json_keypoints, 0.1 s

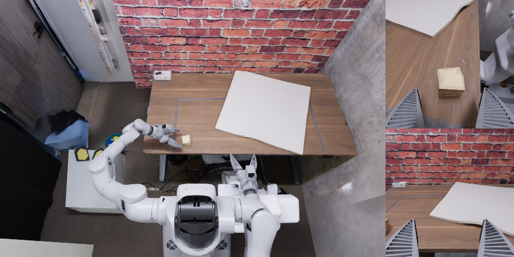R 346 -260 239, 94 0 -34, -1 -100 -1, 119. L 537 114 73, 12 -68 -72, -98 -17 0, 118. Camera -131 -1 1399, 49 2 -87, 0 -100 -2
{"right": {"points": [232.8, -259.8, 279.5, 346.0, -190.7, 239.2, 345.2, -329.3, 237.8]}, "left": {"points": [521.8, 196.0, 159.7, 468.7, 102.3, 72.7, 604.4, 126.4, 73.2]}}

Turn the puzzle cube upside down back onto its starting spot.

{"left": {"points": [524.1, 181.8, 148.9, 470.3, 87.9, 62.0, 607.4, 112.2, 62.4]}}
